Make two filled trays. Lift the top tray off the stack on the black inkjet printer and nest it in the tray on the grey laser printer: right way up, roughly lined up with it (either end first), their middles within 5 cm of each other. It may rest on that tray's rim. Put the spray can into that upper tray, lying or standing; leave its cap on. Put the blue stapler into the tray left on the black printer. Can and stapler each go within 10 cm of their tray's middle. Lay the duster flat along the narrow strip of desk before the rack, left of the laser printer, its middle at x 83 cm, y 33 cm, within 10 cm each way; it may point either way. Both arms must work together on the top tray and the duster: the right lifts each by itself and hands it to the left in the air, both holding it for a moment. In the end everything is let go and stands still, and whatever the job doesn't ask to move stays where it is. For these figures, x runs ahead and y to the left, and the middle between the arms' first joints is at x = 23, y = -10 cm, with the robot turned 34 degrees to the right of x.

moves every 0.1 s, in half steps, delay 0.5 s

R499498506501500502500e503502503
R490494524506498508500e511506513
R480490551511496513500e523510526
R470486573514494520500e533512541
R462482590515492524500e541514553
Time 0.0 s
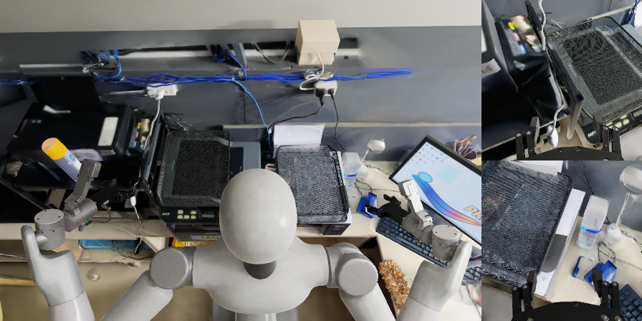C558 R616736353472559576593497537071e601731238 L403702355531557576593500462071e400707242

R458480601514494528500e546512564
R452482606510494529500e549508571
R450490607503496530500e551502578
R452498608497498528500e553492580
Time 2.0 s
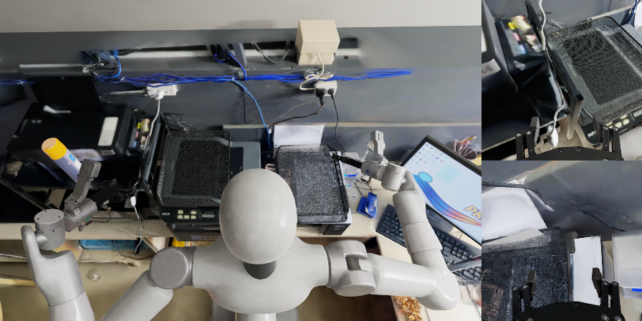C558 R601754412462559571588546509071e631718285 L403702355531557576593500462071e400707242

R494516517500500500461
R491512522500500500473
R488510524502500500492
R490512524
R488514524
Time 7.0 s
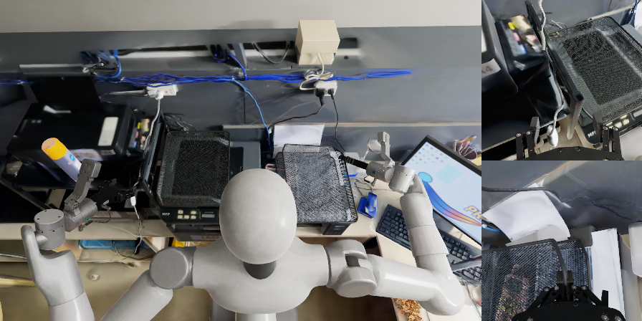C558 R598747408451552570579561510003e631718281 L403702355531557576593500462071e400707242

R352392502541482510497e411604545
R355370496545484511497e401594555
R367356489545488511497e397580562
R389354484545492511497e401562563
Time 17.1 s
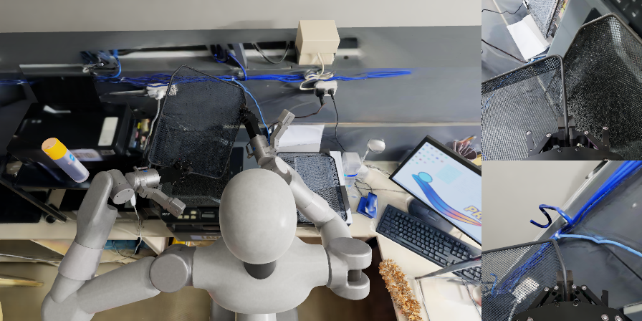C558 R498682422469487594562573530007e573744336 L454709372563558552453581465004e384702272

hold
hold
hold
hold
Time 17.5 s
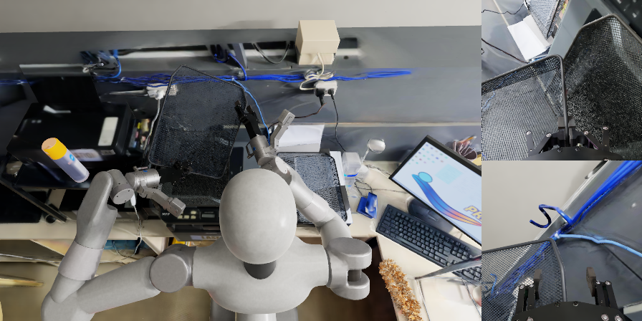C558 R498682422469487594562573530062e573744336 L454709372563558552453581465004e384702272

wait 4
R507498479e522492503
R519504437e564476507
R523508427e577470506
R513504462e543482502
R504500493
hold
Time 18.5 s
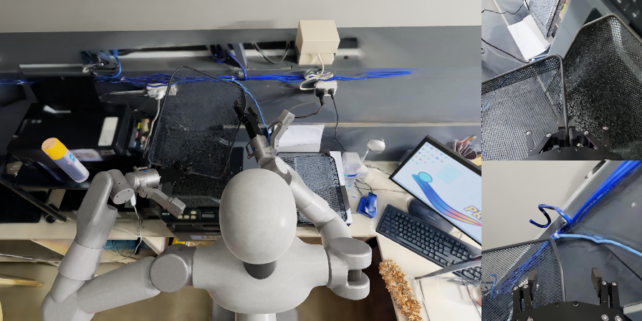C558 R498682421469487594562573530070e575744336 L454709372563558552453581465004e384702272

hold
hold
L504512491492500492496e501502494
L521536464469500474496e504504482
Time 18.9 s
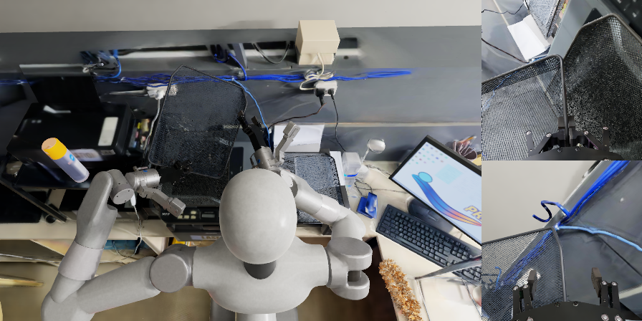C558 R501683411469487594562573530070e584741336 L454709372563558552453581465004e384702272

L536560435446502458496e509506469
L539562421438502450496e513506462
L534544428442498451496e514504460
L520524451460498468496e511502472
L507512477482500488496e505500489
L504504493
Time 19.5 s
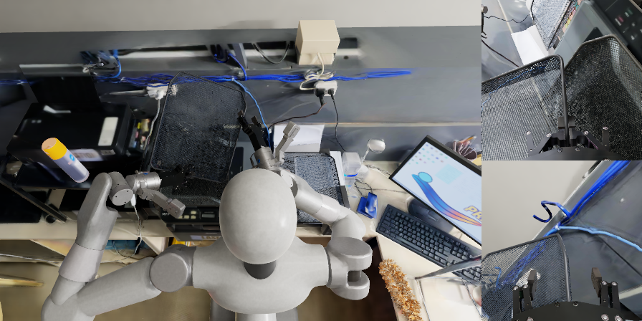C558 R501683411469487594562573530070e584740336 L458713367571556543464581454004e384702269

hold
hold
hold
hold
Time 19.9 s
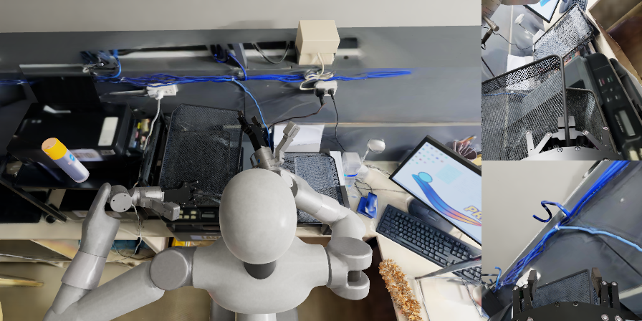C558 R501683411469487594562573530070e584740336 L463720355585546526485568428004e386703263

hold
L482518488486494497496e507500481
L451548464461482491496e523496448
L440554459455476489496e529494439
L466530478477486494496e517496465
L493506496
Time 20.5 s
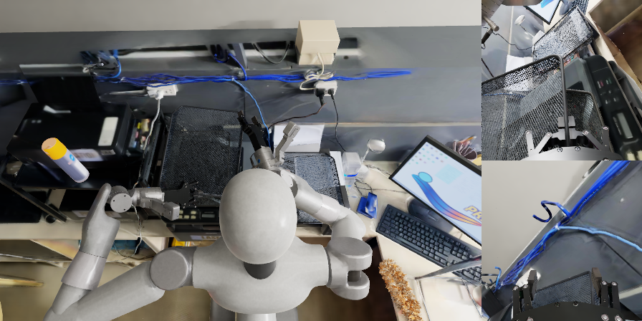C558 R501683411469487594562573530070e584740336 L464720355585545526486568428004e387703263

hold
hold
hold
L500504500496502501496e496496507
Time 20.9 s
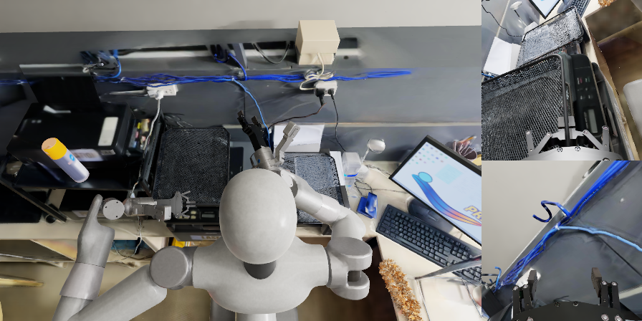C558 R501683411469487594562573530070e584740336 L456728349585546524497550413004e390702255

L502518499487502501496e487486520
L502522499483502502496e487482522
L502512500491502502496e492490515
hold
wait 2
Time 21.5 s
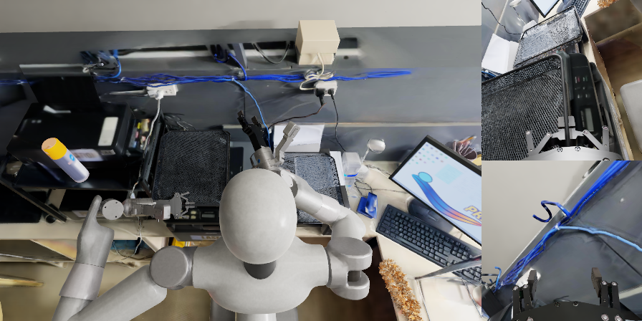C558 R501683411469487594562573530070e584740336 L456730348585547523498547412004e390702255

hold
L498502500500500500536
L498500500500500500536
L498502500498500500527
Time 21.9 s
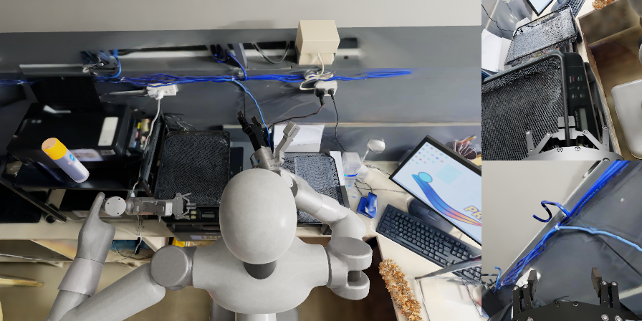C558 R501683411469487594562573530070e584740336 L456732348585549519496542409004e388700258

L500502498498500500508
L500502498
L501504496
L501504496
L501492496498500500531
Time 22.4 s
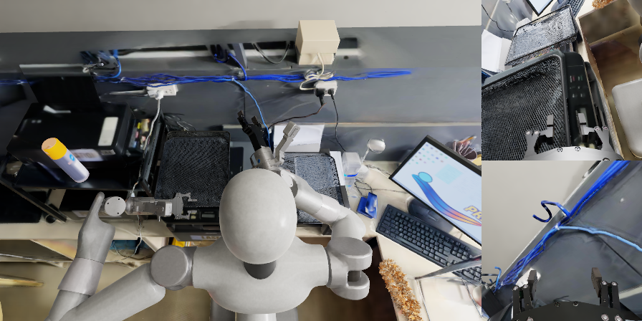C558 R501683411469487594562573530070e584740336 L456731348585549519496542410035e388700258

L500480498498500500531
L499472498500500500520
L500472498
L500474498
L500478498e501512502
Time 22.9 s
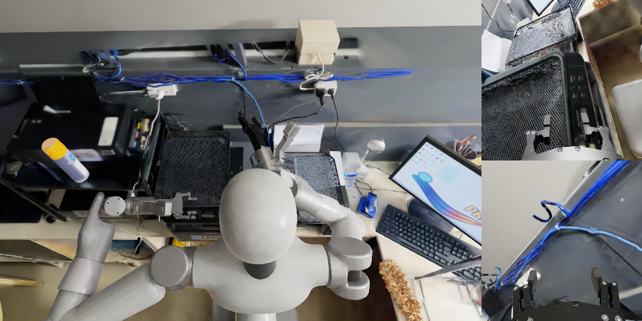C558 R501683411469487594562573530070e584740336 L456731348585549519496542409045e388700258

L500490498e501512502
hold
L501502496
L501502496
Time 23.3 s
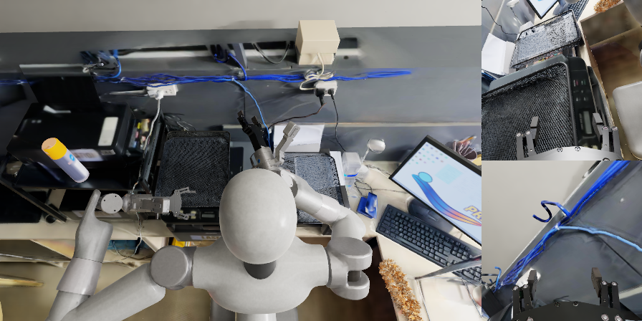C558 R501683411469487594562573530070e584740336 L456725348585548520497542409070e388700258

L501502496
L501502496
L500502498
hold
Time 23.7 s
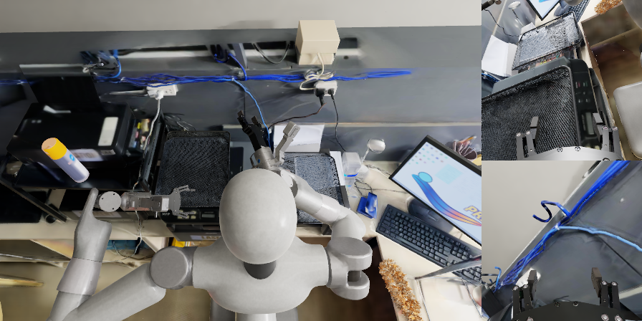C558 R501683411469487594562573530070e584740336 L456723349585548520497543410070e388702258

hold
R513506505501504496500e505504495
R547524519501512488500e520512478
R594550539499524477500e540524454
R637578547498532465500e556532429
R670606544495538450500e572532406
R698628532489544436500e582522388
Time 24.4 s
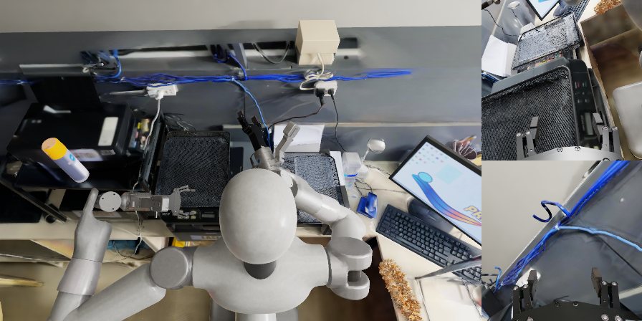C558 R502683411470487594562572530070e585741335 L456723348585548519497542409070e388702258

R713640511482544422500e585508376
R717638488476542412500e586488370
R716632465466538408500e585468374
R704610447462534407500e579448383
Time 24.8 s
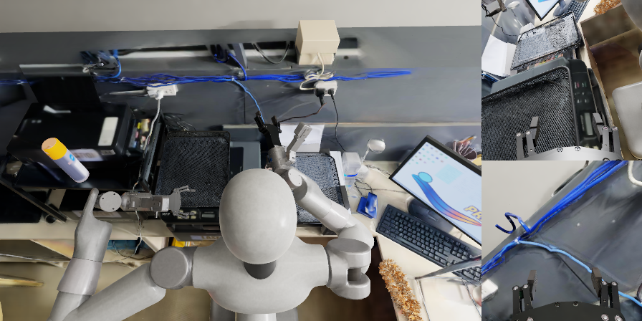C558 R523694419485491598581556518070e593745325 L456723348585549519497542409070e388702258

R685582437462528407500e571434398
R657558436463522413500e561426418
R629534440467520424500e549426440
R596516451472514438500e538434460
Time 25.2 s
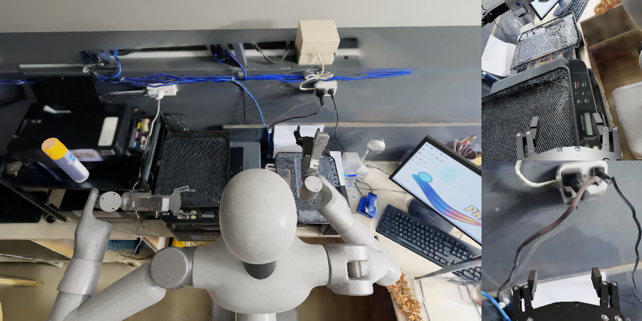C558 R567719420515503599599500485070e610745302 L456723348585549519497542409070e388702258

R564504466478510454500e527448473
R536502480486506474500e515470487
R510498492496500491500e506486493
hold
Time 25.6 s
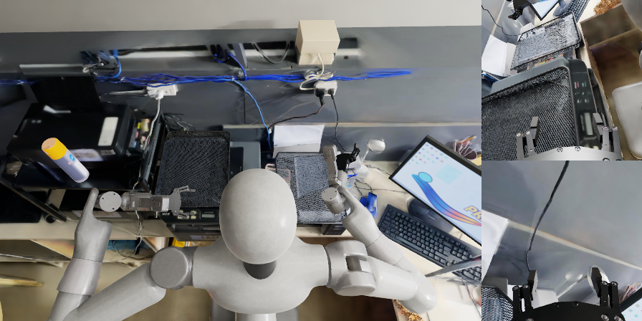C558 R604732409540509591572436475070e623733284 L456723348585549519497542409070e388702258

hold
hold
hold
R523530499492506508500e495510497
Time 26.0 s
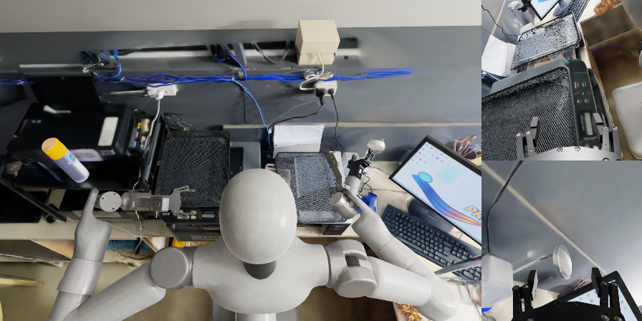C558 R616733403548508587550415480070e628724279 L456723348585549519497542409070e388702258

R578608490474522531500e479534483
R631702457457540560500e457562465
R638760411451550585500e440574451
R605772371454554598500e431572445
R557726365467550589500e433558451
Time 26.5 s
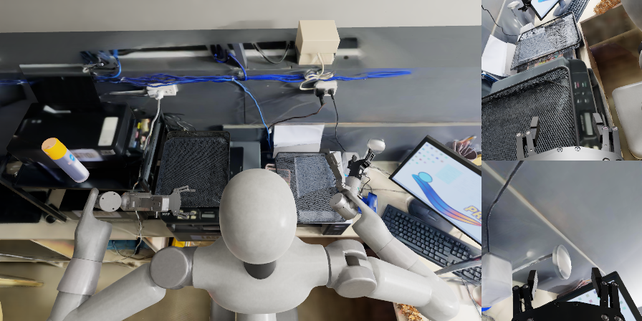C558 R616734402548509587550416481070e627725277 L456723348585549519497542409070e388702258

R521642404482534559500e454536469
R504558456494514523500e479516485
R501514488499504504500
R499504498
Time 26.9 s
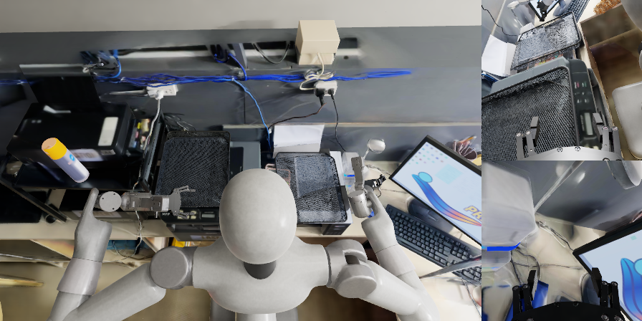C558 R639776391551558563582444485070e620734271 L456723348585549519497542409070e388702258

hold
hold
R503512505
R508522508500504500500
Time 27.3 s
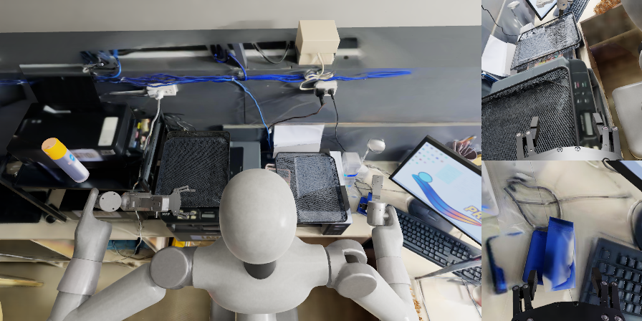C558 R644801375538581546592472473070e612741265 L456723348585549519497542409070e388702258

R512524511
R511524513500504502500e514494518
R508520510e517490516
R513514513500500498492
R511520513500500498492
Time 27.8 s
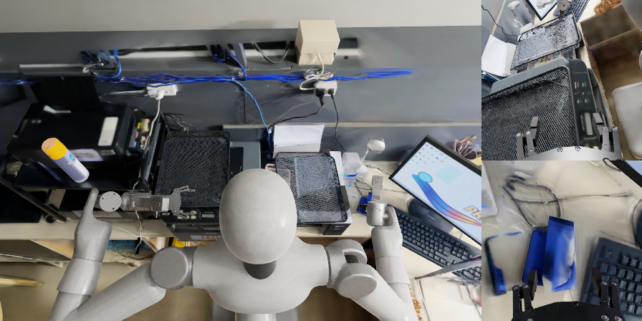C558 R645803375538581545592472472070e612742266 L456723348585549519497542409070e388702258

R511522513500500500495
R506512510
R506506508500500500495
R509508506500500500495e514488510
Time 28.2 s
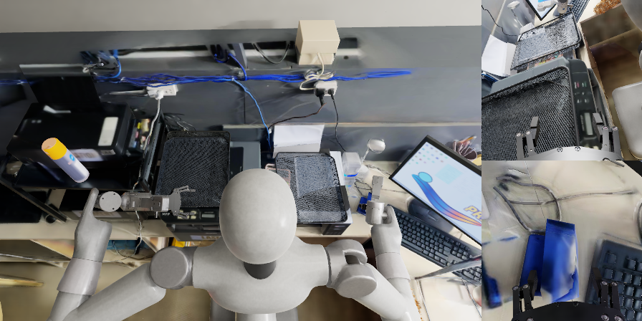C558 R646808377538581544592473470068e613742269 L456723348585549519497542409070e388702258

R507506504500500500460e513488505
R506502499499498498460
R502500500500500498460
R498502500500500500460
